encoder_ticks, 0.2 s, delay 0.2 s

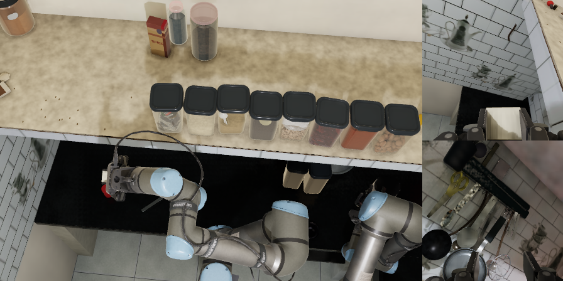R joints 85 -38 135 -288 -92 -36, 538 -236 451, 97 -13 23, -24 -80 56, 50. L joints 11 -58 -89 -75 75 -18, 133 704 902, 13 77 -62, 90 18 40, 35. Camera -325 240 2228, 45 12 -89, 27 -96 0
3015,1615,3582,-1233,997,1643,50,2172,1392,1030,1199,2897,1844,35

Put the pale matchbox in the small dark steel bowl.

3015,1615,3582,-1233,997,1643,50,2064,1300,915,1253,2928,1861,35
